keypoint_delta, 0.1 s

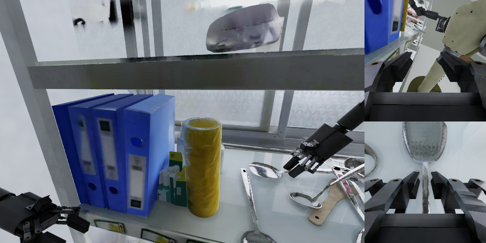R 407 379 510, -53 84 12, 5 -11 99, 22. L -263 366 263, 94 19 -27, -19 -36 -91, 54. Base. Camera 403, -1 32 95, 100 2 0

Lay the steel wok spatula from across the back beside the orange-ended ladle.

R501500500500497523498502478 L500500500499498496501502504 B500500500
